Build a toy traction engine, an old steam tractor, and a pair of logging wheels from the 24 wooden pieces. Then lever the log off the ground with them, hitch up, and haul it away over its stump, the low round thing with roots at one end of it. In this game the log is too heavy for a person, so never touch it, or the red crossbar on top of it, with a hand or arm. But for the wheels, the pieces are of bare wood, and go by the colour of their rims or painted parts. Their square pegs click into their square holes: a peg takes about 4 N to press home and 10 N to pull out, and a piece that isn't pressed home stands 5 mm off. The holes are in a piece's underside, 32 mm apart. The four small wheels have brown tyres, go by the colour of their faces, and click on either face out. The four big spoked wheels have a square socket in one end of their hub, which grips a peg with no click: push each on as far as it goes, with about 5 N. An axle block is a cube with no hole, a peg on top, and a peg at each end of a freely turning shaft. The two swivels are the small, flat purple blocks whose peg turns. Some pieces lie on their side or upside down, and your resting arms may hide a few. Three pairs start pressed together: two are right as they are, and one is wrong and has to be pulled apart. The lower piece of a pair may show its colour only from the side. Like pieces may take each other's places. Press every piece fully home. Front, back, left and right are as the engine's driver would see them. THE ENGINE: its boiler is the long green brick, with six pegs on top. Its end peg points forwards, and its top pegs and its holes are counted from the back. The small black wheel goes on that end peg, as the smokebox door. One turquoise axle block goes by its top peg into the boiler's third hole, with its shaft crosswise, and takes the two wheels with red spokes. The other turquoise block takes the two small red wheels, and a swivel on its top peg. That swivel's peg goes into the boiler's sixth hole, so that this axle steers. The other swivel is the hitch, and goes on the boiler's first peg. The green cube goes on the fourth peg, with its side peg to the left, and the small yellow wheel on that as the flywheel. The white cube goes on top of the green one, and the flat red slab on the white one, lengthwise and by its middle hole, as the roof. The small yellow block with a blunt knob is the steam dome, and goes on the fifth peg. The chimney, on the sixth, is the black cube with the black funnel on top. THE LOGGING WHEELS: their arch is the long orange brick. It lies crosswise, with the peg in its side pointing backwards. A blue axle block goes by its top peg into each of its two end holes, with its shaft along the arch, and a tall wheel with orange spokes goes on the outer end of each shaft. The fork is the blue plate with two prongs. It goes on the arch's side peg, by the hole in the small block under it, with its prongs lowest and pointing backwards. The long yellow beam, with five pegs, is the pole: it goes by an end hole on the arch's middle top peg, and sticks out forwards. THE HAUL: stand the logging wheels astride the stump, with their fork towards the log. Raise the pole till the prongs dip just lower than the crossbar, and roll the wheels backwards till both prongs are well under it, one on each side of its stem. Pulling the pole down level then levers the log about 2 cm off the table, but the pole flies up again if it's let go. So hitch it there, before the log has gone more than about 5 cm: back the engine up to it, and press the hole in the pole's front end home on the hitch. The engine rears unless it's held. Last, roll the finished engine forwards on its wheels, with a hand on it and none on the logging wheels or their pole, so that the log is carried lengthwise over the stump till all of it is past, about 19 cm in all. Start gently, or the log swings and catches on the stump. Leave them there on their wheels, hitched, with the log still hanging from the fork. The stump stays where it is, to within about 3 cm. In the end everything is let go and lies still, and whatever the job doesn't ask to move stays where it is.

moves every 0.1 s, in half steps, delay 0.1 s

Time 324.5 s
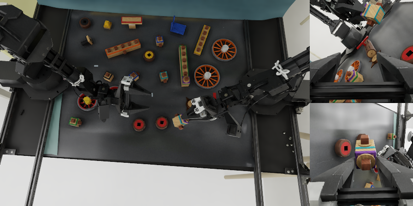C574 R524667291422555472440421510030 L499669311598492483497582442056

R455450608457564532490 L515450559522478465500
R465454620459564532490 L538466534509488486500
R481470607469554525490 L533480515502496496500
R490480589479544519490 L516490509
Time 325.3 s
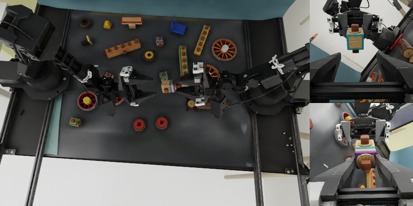C574 R516656313405530499474419553030 L504662318597479490513586451056

R503508512 L500494508
R503508512 L498494506
R502506508 L498494502
R500504504 L498496502
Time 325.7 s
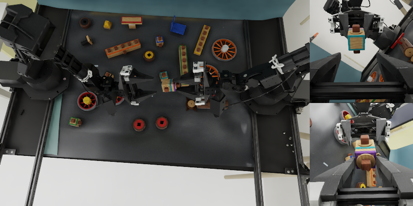C574 R517657315405531500474420553030 L504661319597479491514586451056

hold
hold
hold
hold
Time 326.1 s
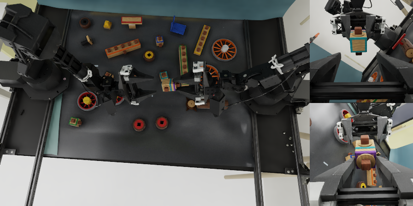C574 R516658315405531501474420554030 L504661319597478491515586451056

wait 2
L520500497
L538502496500496500500
L552496496
L552498496
L544498496
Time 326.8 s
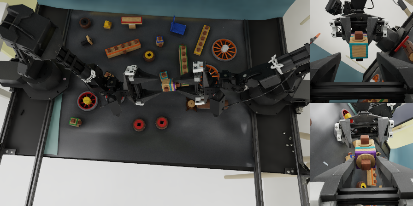C574 R516658315405531501474420554030 L510659318597477492516586451056

L536502498
L524506497
L516508497
L510508498
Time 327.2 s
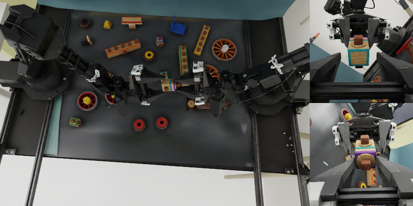C574 R516658315405531501474420554030 L514658319597478493516586451056

L508508496
L506508496500500502460
L506508496500502502460
L504506496500502502460
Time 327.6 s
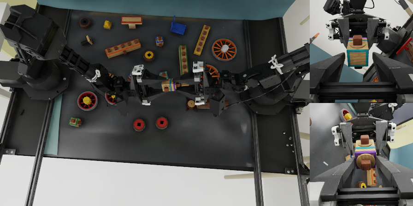C574 R517658315405531501474420554030 L515659319597478493516586451031

R500496500 L502506496500502502471
R500496500 L502504498500500502471
R498494500 L502504496500500500471
R500496500 L502504496
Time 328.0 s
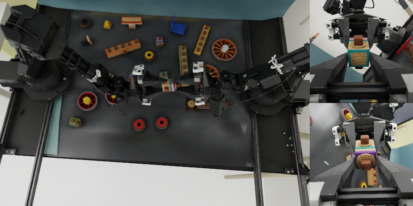C574 R517658315405531501474420554030 L515659319597478493516586451030

hold
R498496500 L500494498
R498492500 L498488498
R498492500500500502514 L498490498
